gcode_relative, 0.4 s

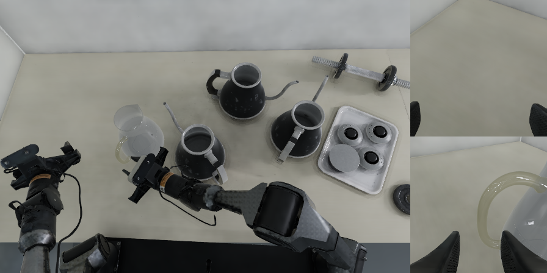R 236 240 110, 41 84 -35, 90 -44 0, 37. L 239 441 180, 71 42 -57, 51 -86 0, 98. Camera 4 -2 869, 40 4 -92, 3 -100 -3

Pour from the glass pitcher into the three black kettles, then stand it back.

T1 G91 G1 X0.4 Y0.3 Z0.5 A0.0 B0.2 C-0.2 S36.3
T2 G91 G1 X0.0 Y0.0 Z0.0 A0.0 B0.0 C0.0 S98.8
